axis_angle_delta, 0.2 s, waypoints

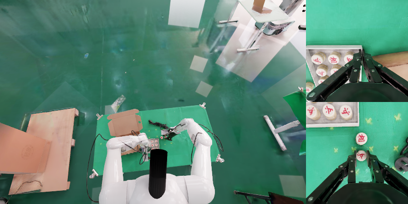R 418 -129 18, 1 35 -94, 100 -2 0, 24. L 300 74 18, -3 1 -100, 0 100 1, 2. Camera 55 0 1442, 48 -2 -88, -7 -100 -2

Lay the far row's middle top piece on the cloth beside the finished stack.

right position: 0.0 0.0 0.0; rotation: 1.00 0.01 0.08 0.1; gripper: 2.0
left position: 0.0 0.0 0.0; rotation: -0.39 -0.91 -0.14 0.1; gripper: 0.0
